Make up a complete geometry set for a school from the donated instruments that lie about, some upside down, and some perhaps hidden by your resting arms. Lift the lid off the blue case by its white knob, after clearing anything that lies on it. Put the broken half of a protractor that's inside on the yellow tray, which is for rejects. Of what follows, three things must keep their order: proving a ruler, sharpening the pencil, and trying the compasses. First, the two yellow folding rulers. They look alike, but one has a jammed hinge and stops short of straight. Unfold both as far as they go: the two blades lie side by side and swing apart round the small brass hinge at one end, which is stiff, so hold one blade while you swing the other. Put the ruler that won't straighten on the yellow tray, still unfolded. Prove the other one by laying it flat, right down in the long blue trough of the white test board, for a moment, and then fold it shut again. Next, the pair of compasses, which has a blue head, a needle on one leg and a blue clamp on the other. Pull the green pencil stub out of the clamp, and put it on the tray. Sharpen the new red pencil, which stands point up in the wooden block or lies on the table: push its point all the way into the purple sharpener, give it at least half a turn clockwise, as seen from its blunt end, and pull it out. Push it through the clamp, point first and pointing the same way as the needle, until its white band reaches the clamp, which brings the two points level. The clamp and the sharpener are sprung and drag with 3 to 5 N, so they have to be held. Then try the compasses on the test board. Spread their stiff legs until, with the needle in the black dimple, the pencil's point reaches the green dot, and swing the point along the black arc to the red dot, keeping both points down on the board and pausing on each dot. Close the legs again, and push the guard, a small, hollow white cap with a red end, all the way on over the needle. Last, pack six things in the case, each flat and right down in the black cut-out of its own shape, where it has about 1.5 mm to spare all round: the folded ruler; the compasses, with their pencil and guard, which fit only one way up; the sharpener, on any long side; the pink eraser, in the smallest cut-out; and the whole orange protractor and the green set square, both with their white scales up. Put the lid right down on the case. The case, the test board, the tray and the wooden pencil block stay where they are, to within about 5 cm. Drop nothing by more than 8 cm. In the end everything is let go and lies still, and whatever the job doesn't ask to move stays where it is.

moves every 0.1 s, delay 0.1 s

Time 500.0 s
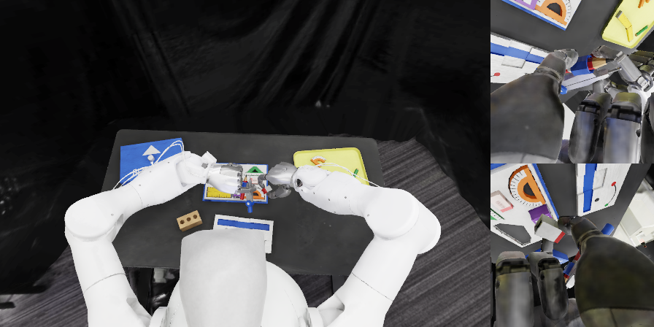C564 R519753344466593488545506411018e584654289 L500741345559574532581449471037e404679294

R498495505497509503490 Le505488503
R497492508495514505490
R499495506497509503490
R499495506496508503490
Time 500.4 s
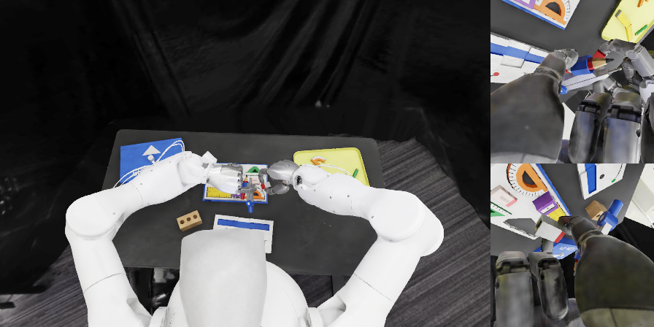C564 R518750346459590489530502405018e585655287 L500741345559574532581448471037e405677295

R497492508494513505490
R497491509494515506490
R497491509493515506490 Le503492502
R497491508493515506490 Le504492502
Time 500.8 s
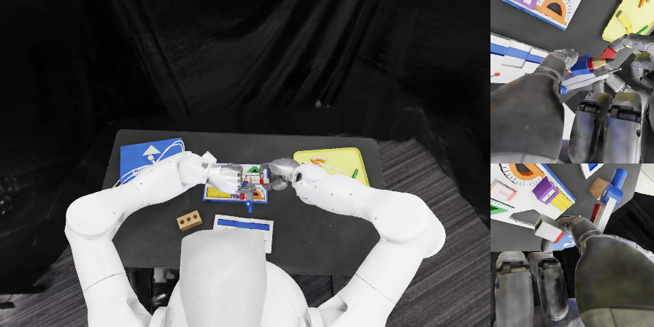C564 R516747350449586490511494401018e587655287 L500741345559574532581448471037e405677295

R497491508493515506490
R496492508493515506490
R496492507493514506490
R496492507492514507490
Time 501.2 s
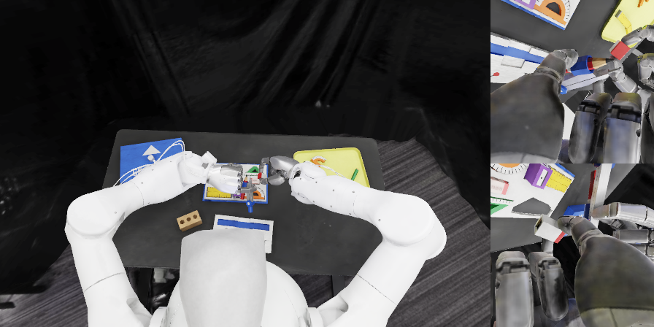C564 R514743353439579493489483402018e588656286 L500741345559574532581448471037e406675295

R496492506492514507490
R496492505492513507490
R496492506492513507490
R495493505492513507490
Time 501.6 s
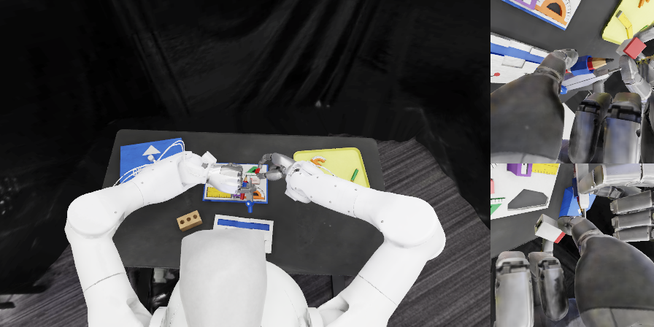C564 R512739356430571497471468410018e589657285 L500741345559574532581448471037e406675295

R495493504491513507490
R495493503491512508490
R495493502492511508490
R497496501495507504490
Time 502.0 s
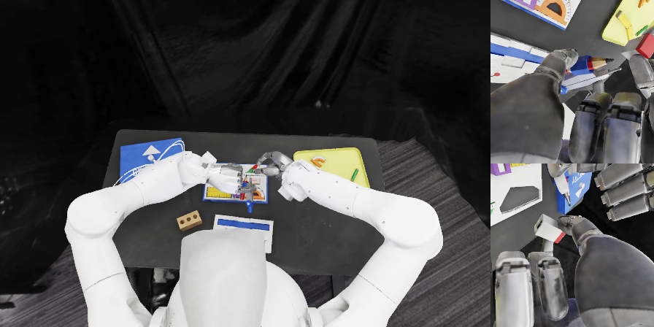C564 R509736358422562502460451422018e590659285 L500741345559574532581448471037e406675295

R497497501495506504490
R496496501493508506490
R497496501494507505490
R497496501495506505490
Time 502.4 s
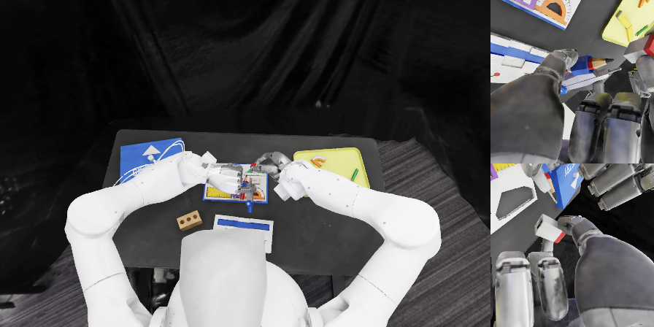C564 R508735358417556505456441432018e590660285 L500741345559574532581448471037e406675295

R497496501495507505490 Le502495501
R498497501495506504490 Le502495501
R498497500496505504490
R498497500497505503490
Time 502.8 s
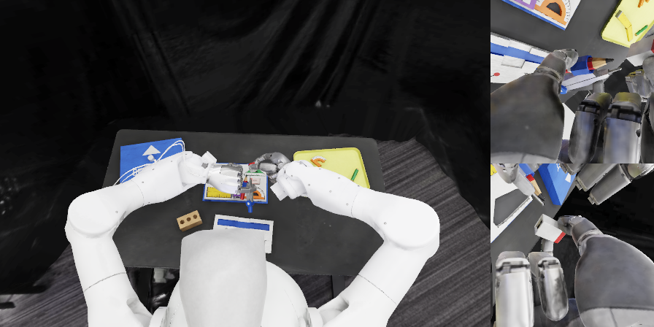C564 R506733359414550509455433441018e590661285 L500741345559574532581448471037e407674296

R498498500496504503490e497495501
R498498500496504503490e497494501
R498497501497504503490
R498497500497504503490
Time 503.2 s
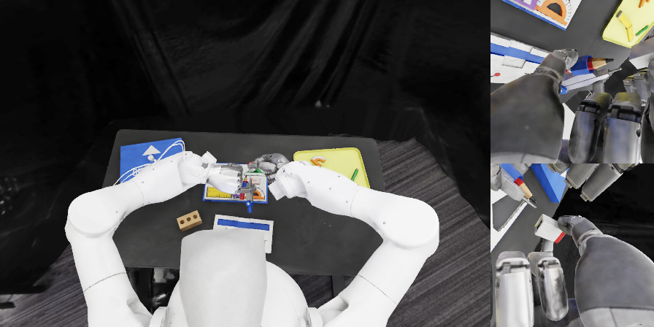C564 R505732359412546512454427449018e590660286 L500741345559574532581449471037e407674296

R499498500498503502490
R499498500497503502490
R499498500497504502490
R498498500497504503490
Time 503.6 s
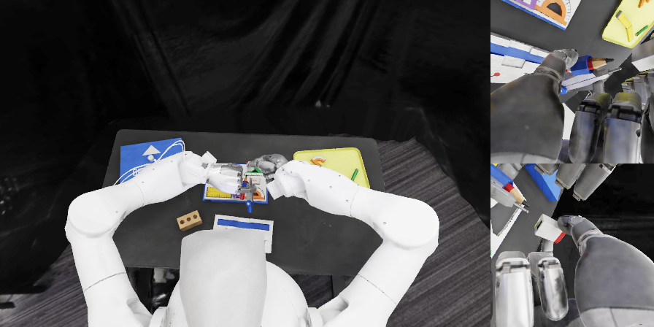C564 R504731359411543515455423455018e590661286 L500741345559574532581448471037e407674296

R498498500496504503490e497495501
R499498500497504503490e496493501
R498496501498503502490
hold
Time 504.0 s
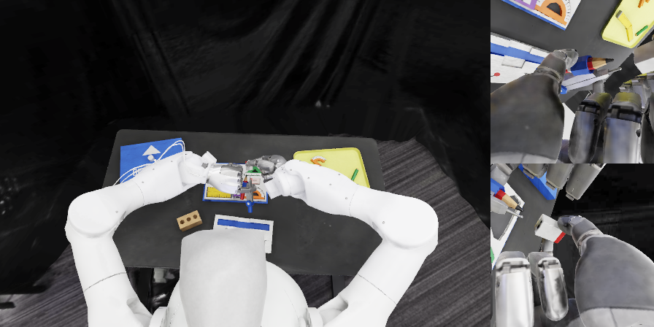C564 R503730360410540519456419462018e589660286 L500741345559574532581448471037e407674296

hold
hold
hold
R501503495502501499490
R501505492504502497490
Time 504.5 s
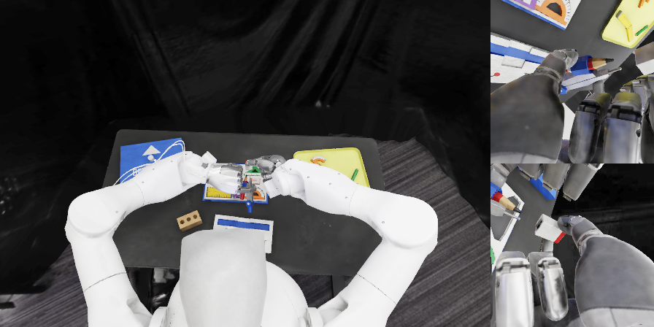C564 R503730359410540520455419462018e589659286 L500741345559574532581448471037e407674296

R501505492505503497490
R501502495503502499490
R501503496
R500504495
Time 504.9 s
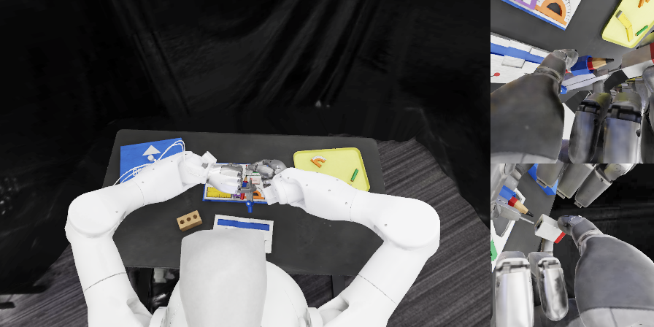C564 R504732357412541524452422460018e590660285 L500741345559574532581448471037e407674296

R500503496
R500502496
R500503495
R500503496
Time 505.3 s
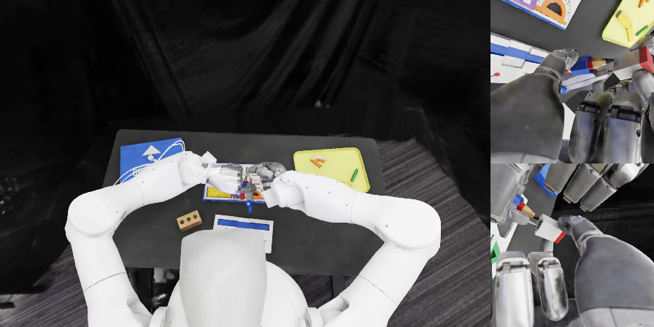C564 R504733355412541524452422460018e591661285 L500741345559574532581448471037e407674296

R500503496
R501503496
R501503497
R500502497
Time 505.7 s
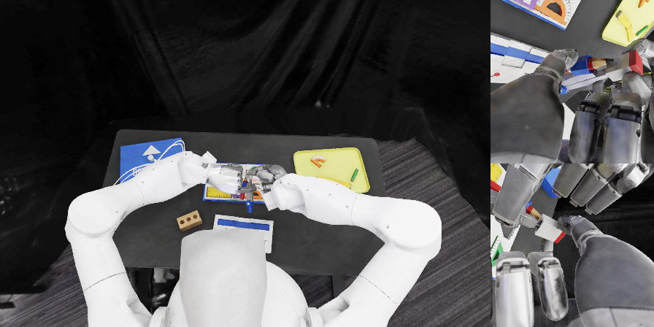C564 R504734353412541524452422460018e591661285 L500741345559574532581448471037e407674296

R500502497
R500502497
R500502497
R500502497
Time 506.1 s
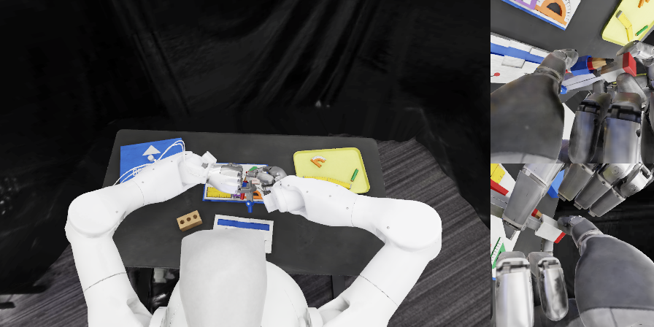C564 R504735352412541524452422460018e592662284 L500741345559574532581448471037e407674296

R500502497
hold
R500501498
R500502497
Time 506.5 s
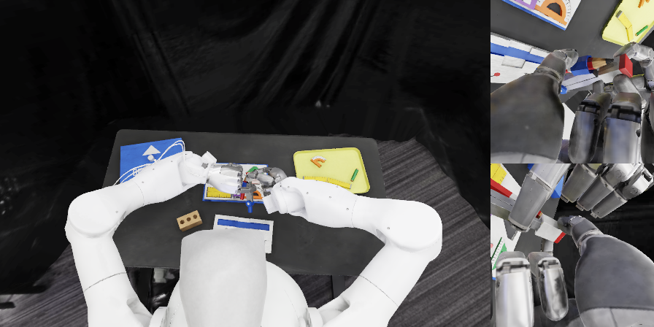C564 R504735351412541525452422460018e592662284 L500741345559574532581448471037e407674296

R500502497
R500502497
R500502497
R500502498
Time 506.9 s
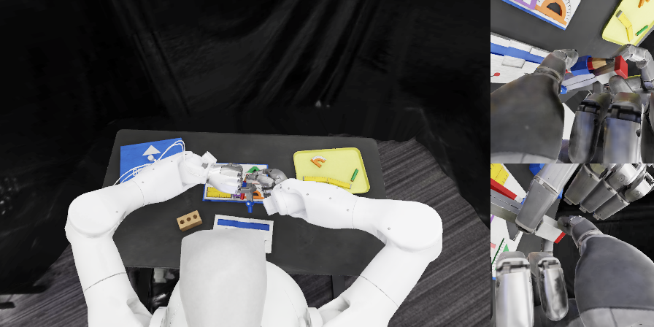C564 R504736350412541525452422460018e592662284 L500741345559574532581448471037e407674296

R500501499
hold
R500501498
R500501498
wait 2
R500501499500499500515
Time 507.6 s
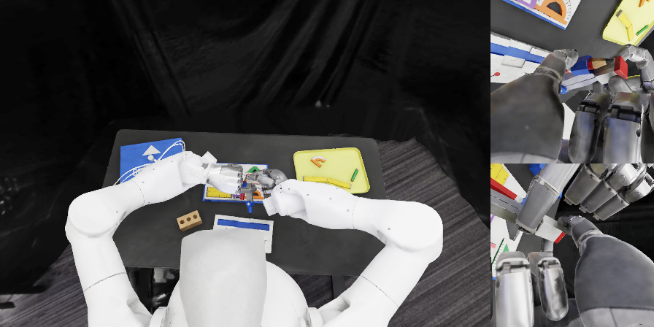C564 R504736350412541525452422459018e593662284 L500741345559574532581448471037e407674296

R500501499500499500515
R499501499499500500509
hold
hold
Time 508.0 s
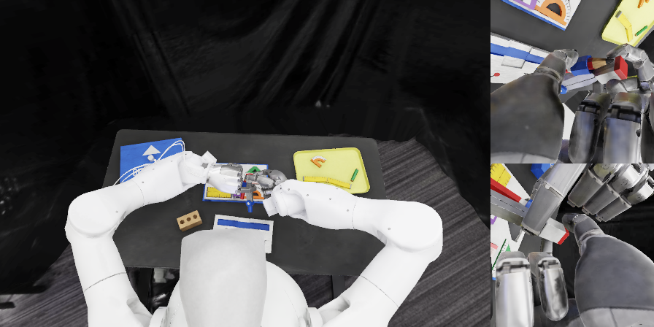C564 R504736349412541524452422460028e593662284 L500741345559574533581448471037e407674296

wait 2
R505497499
R511495497
R512494497
R511498502503499498500
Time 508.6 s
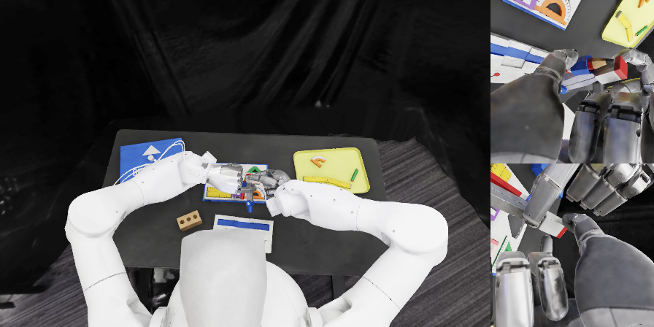C564 R507735349412541524452422460028e594661282 L500741345559574532581448471037e407674296

R511501506506497497500
R511502507507497497500
R507501504504499498500
R502503506504499498500 L496502503498496501500
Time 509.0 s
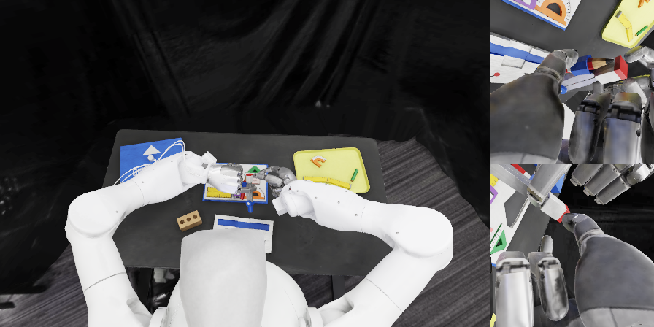C564 R511735351413543525451427452028e596661281 L500741345559574532581448471037e407674295

R500506510507497497500 L492505505496493501500
R500508511507497496500 L491506506495492500500
R500508511506497496500 L491506506495492500500
R500508511507497497500 L492506506496492501500
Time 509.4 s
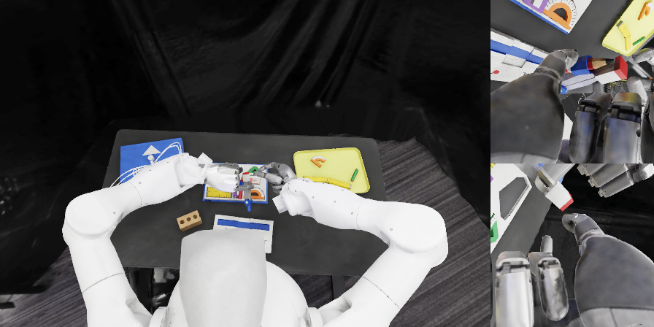C564 R512738355414544526450435443029e594662283 L497743347555577533583448483037e405674295

R499508510507497497500 L492506506496492501500
R498508510507497496500 L491506506495492500500
R498508511507497496500 L491506506495492500500
R499505506503498498500 L495504504498496500500
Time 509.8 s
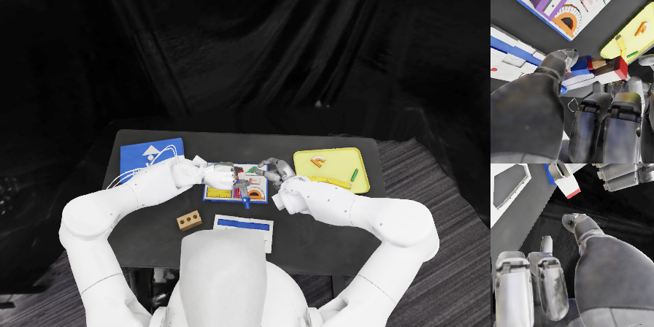C564 R511741360415545527449444434029e591665286 L493746349550579534585447496037e403675294

R498505506504498498500 L496504504498496500500
R497507510506498497500 L493505506496493501500
R497508510506498497500 L492506506495492501500
R497507511507497496500 L492506506496492500500
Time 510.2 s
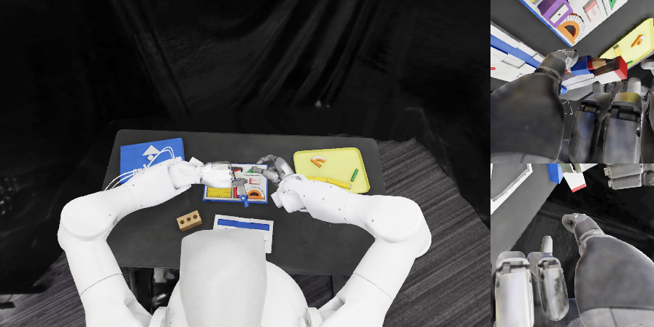C564 R510744364416546528450451429029e588667289 L490748351547581534585448507037e402675293

R497505507504498497500 L495504504498495500500
R497505506504498498500 L496503503497495500500
R496506509506498497500 L494505505496493500500
R495507510507497497500 L493506506496493501500
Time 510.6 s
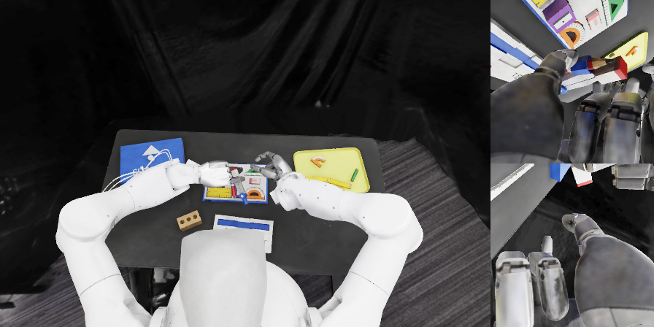C564 R509746368417548529450460423029e584670291 L488750353544583534584449517037e401676292

R495507511507497497500 L493506506496493501500
R497506507504498498500 L495504504497495500500
R496505507504498498500 L496504504497495500500
R495506509506498497500 L495505505496493501500
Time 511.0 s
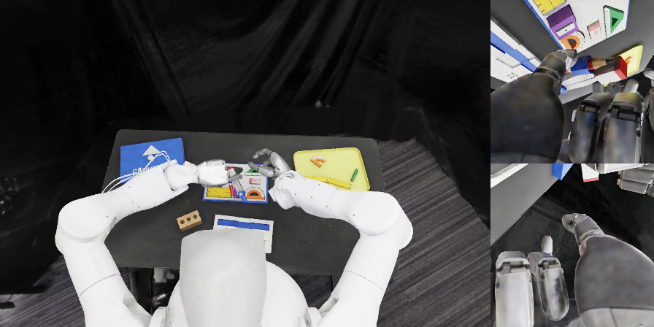C564 R507749372418548530452469418029e581673294 L485752355540585533582450527037e400677292

R494507510506497496500 L494505506496492501500
R494507510506497497500 L494505506496493500500
R495506507505498498500 L496504504497495500500
R495506507505498497500 L496504504497495501500
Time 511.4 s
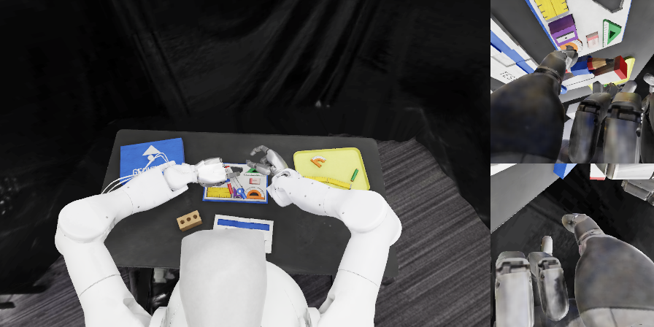C564 R505752376418549531454479414029e576677296 L483754357536588532579453539037e400677292

R494506509506498497500 L495505505497493501500
R493506510506498497500 L495505505497493500500
R493506510506497497500 L496506505496493500500
R494506508505497498500 L496505505496494500500
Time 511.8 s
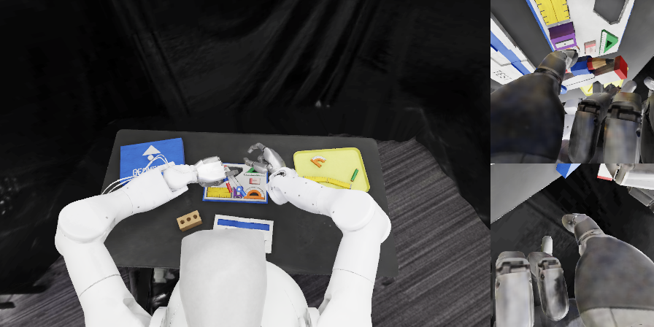C564 R502754380420549533456489411029e571681297 L481756359533589531575456549037e400678292

R493506507504498498500 L496504504497495500500
R492506508505498497500 L496505505497494501500
R491506509506498497500 L496505505496493501500
R491507509506498497500 L496504505496494500500
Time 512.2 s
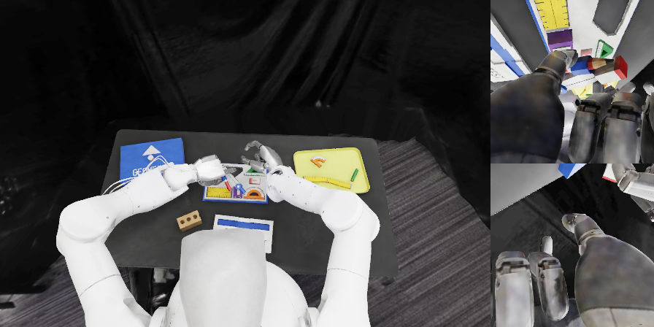C564 R500757384420550534459497409029e566685299 L479759360530591528571459558037e400679292

R491506509506497497500 L496504505497494500500
R495503505503498499500 L498503503498496501500
R495504505503499499500e495512498 L498503503498496501500
R493506509505498497500e490517498 L497504505497494500500
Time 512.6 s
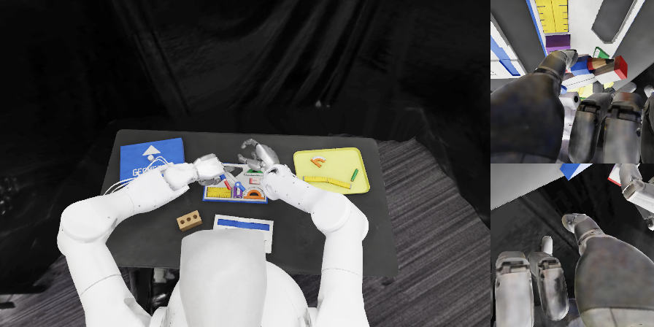C564 R497759387421549536462506408029e561691299 L478760362527593526566462565037e400680292

R491507508505498497500 L497505505497494500500
R491506508505498498500 L497505504497494500500
R491506509505497497500 L496505505496494501500
R494504505503498498500 L498503503498496501500
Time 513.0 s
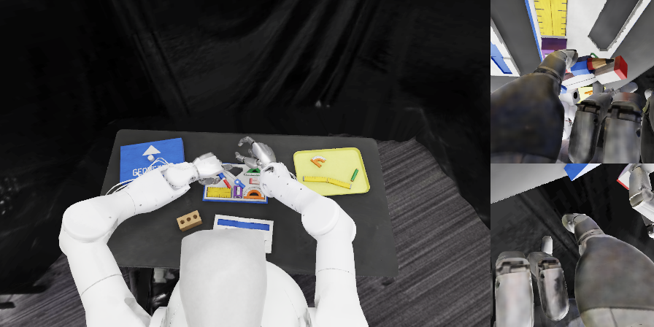C564 R494762391422550537465515407029e556697298 L476762364525594524560466572037e401681292

R497501500 L498504505497494500500
L495508508494490500500
L495508507494490501500
Re503505498 L496508507494490501500
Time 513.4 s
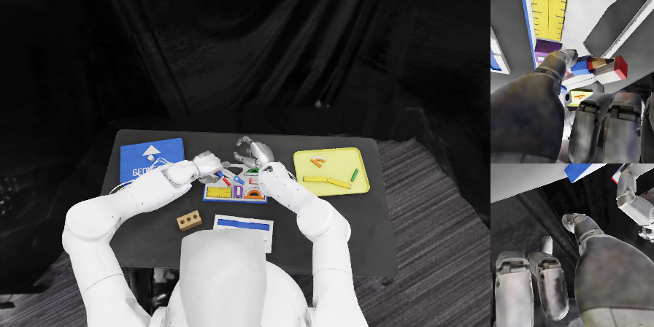C564 R492762391422550537467516407029e553699298 L475765366522596520551471581037e402682293

Re504506497 L496508508494489501500
L497508507495490501500
L498507506495491501500
L498507506495491501500
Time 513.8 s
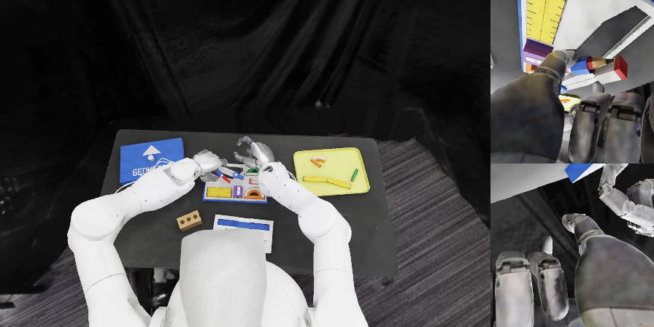C564 R492762391422550537466516407029e554700297 L473768369518597515538479590037e404684294

L498506506495492500500
L498505505496493500500
L499505505497494501500
L499505504497494501500
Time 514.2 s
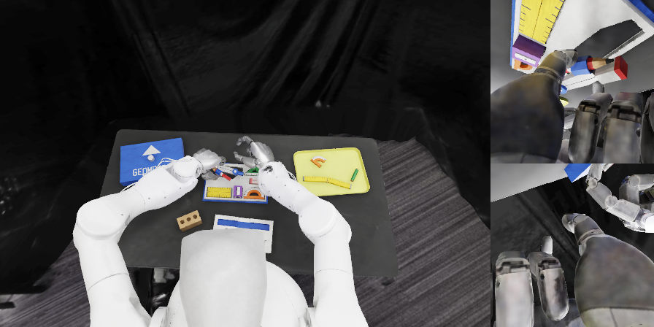C564 R492762392422550537466517407029e554700297 L472771371516598510528486595037e406685295

L499504504497494500500
L499504504497495500500
L500504503497496501500
L500503503497496501500
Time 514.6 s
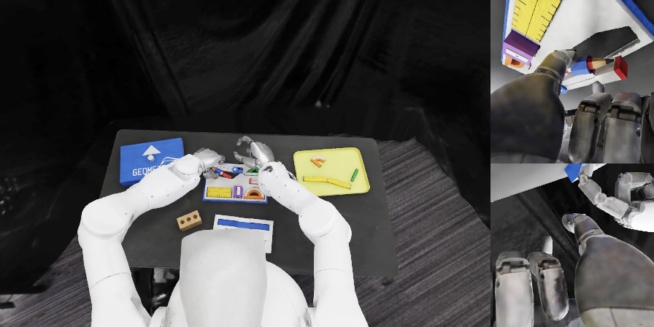C564 R492762392422550537466517407029e554700297 L472772373515599506520491598037e408687295

Re503505497 L499502502498497500500
Re503505497 L499502502499497500500
L499503502499497500500
L500503502498497500500
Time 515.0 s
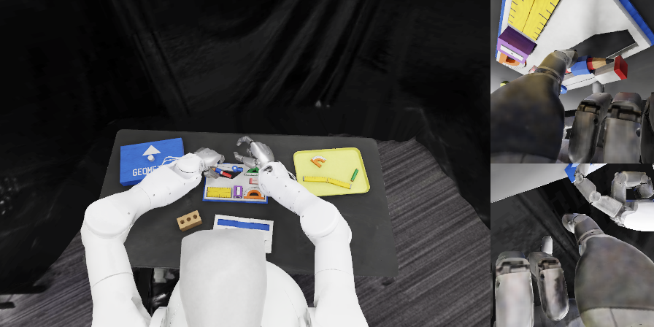C564 R492762391422550537466516407029e555701297 L472773374515599504515493599037e410687296

L499502502498497501500
L499502502499497501500
L499503503498497500500
L500503502498497500500
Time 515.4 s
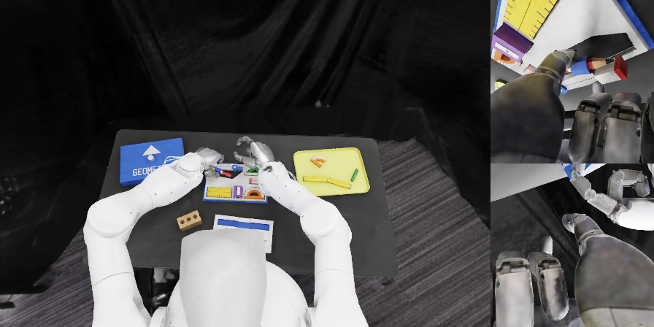C564 R492762392422550537466517407029e555701297 L471774375514599502510496599037e411688296

L500502502498497500500
L499502502498497501500
L500502502499497501500
L500502502499497500500
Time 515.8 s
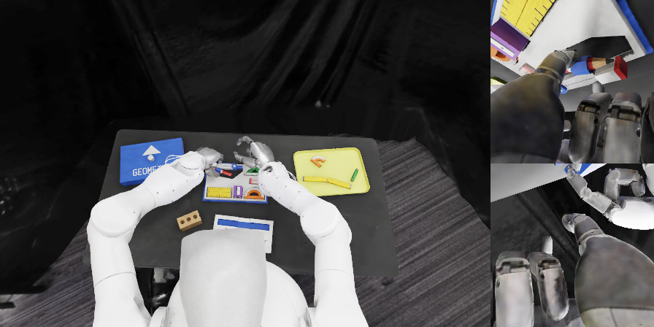C564 R492762392422550537466517407029e555702296 L471775375514599500506499600037e412689297

hold
hold
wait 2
L500502500
L500504500
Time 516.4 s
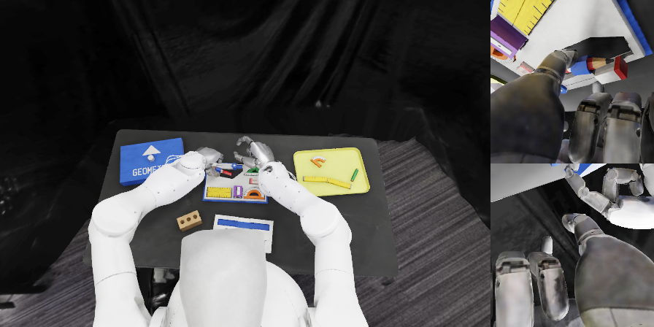C564 R492762391422550537466517407029e555702296 L471776376514599500504500600037e413690297

L500505500
L500505500
L500504500
L500503500
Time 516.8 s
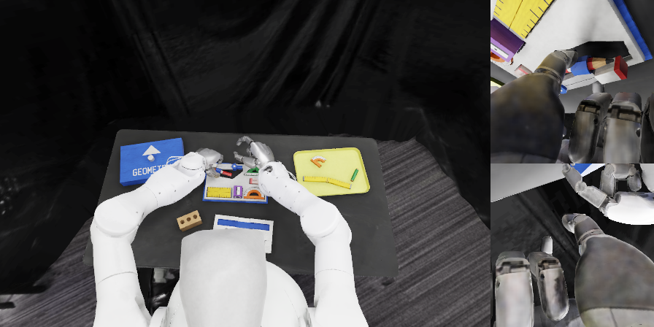C564 R492762391422550537466517407029e555702296 L471778376514599500504500600037e414691297

L500503500
L501503500501500500500
L501503500
L500502500
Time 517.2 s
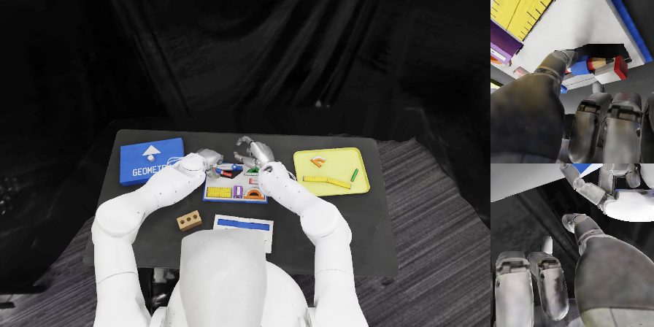C564 R492762391422550537466517407029e555702296 L471779376514599500504499600037e414691297

L500502500
L500503500
L500503500
L500503500
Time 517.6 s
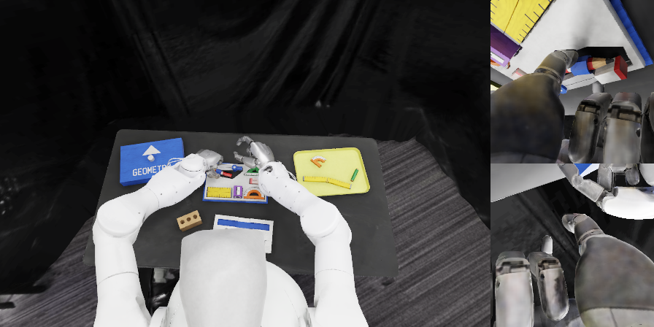C564 R492762391422550537466517407029e555702296 L471780376514599500504499600037e415692297

L500503500
L500503500
hold
hold
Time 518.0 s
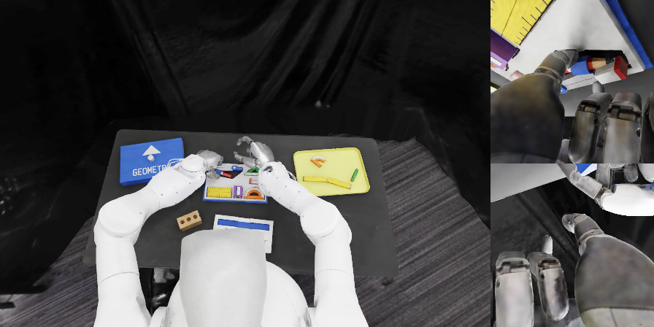C564 R492762391422550537466517407029e555702296 L471781376514599500504499600037e415693297

hold
hold
L501500500500500500514
L500500500500500500511
hold
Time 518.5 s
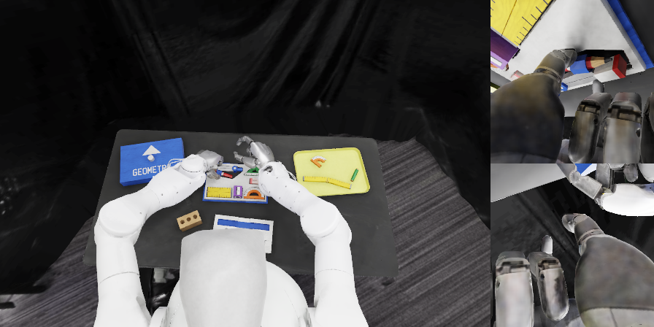C564 R492762391422550537466517407029e555702296 L471781376514599500504499600042e415693297

hold
hold
hold
L500497500500500500508
L500494500500500500508
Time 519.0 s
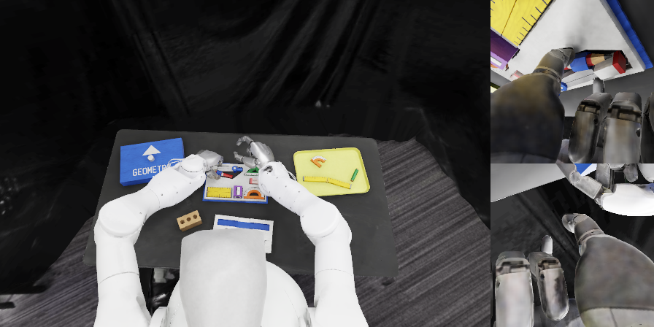C564 R492762391422550537466517407029e555702296 L471781376514599500504499600045e415693297

L500490501
L500487500
L499486500
L499486501
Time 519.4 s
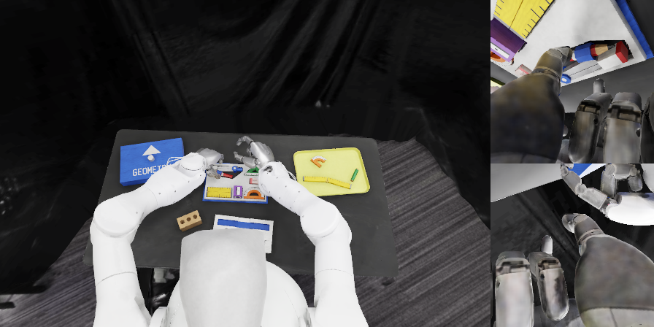C564 R492762391422550537466517407029e555702296 L471777376514599500504499600050e413690297

L499486501
L499487500
L499490500
L500495500
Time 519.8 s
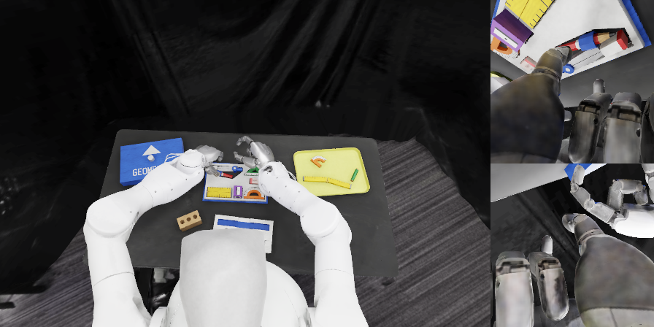C564 R492762391422550537466517407029e555702296 L471771376514599500504499600050e411687296

hold
hold
hold
L491500505e498500499
L467500517500497502500e495500498
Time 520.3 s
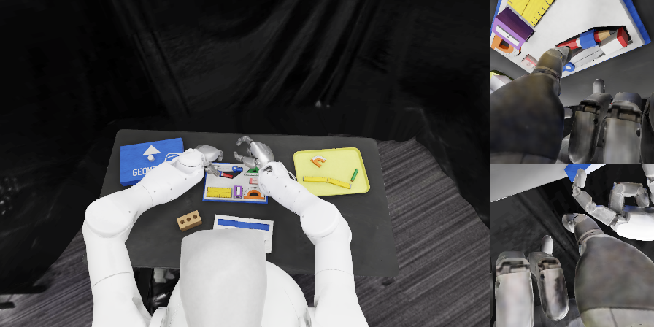C564 R492762391422550537466517407029e555702296 L470770376514599500504499600050e410686296

L437500528501495505500e491499497
L413497532500494506500e488499495
L399492529499492506500e487499494
L396489520499492506500e486499494
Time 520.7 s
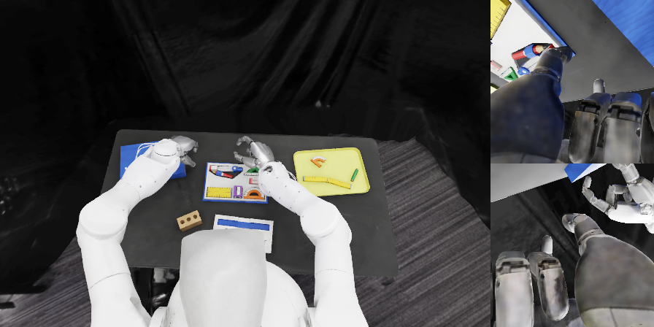C564 R492762391422550537466517407029e555702296 L440769387507600501496499600050e407686295

L404486511499493505500e487499494
L423486503499494504500e490499495
L454491500499496503500e494499497
L484497500e498500499
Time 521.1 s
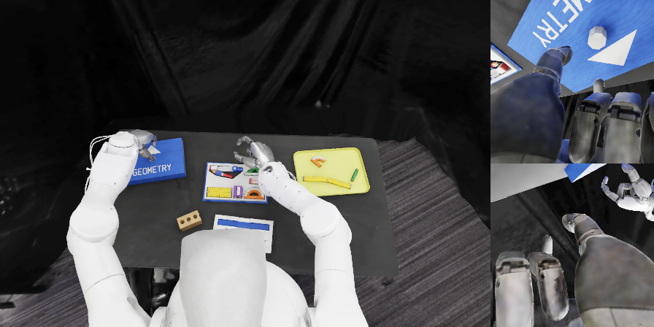C564 R492762391422550537466517407029e555702296 L403764390500600500486500599050e402686292

hold
hold
hold
hold
L500504498500500500484
